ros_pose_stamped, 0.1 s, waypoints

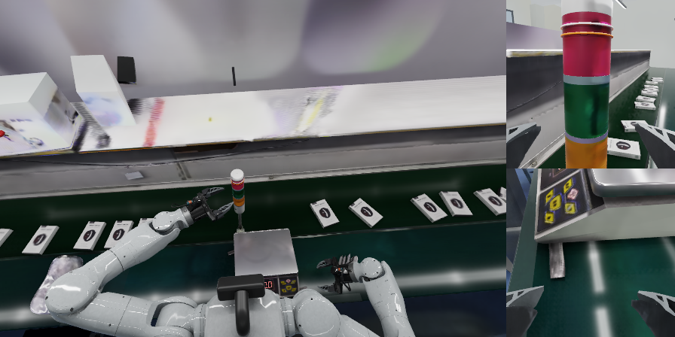R 174 -343 72, 12 73 -67, 99 -15 2, 79. L 435 60 419, 47 -88 -4, -88 -47 1, 79. Camera -74 -43 1198, 64 -2 -77, -7 -100 -3
right_pose: {position: {x: 0.1744, y: -0.3435, z: 0.0717}, orientation: {x: -0.690, y: -0.601, z: -0.311, w: 0.257}}
right_gripper: {position: 0.0788}
left_pose: {position: {x: 0.4347, y: 0.0604, z: 0.4186}, orientation: {x: 0.620, y: -0.368, z: 0.592, w: 0.359}}
left_gripper: {position: 0.0788}

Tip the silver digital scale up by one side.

right_pose: {position: {x: 0.1388, y: -0.3157, z: 0.0530}, orientation: {x: -0.646, y: -0.635, z: -0.302, w: 0.298}}
left_pose: {position: {x: 0.4352, y: 0.0602, z: 0.4190}, orientation: {x: 0.620, y: -0.369, z: 0.592, w: 0.359}}
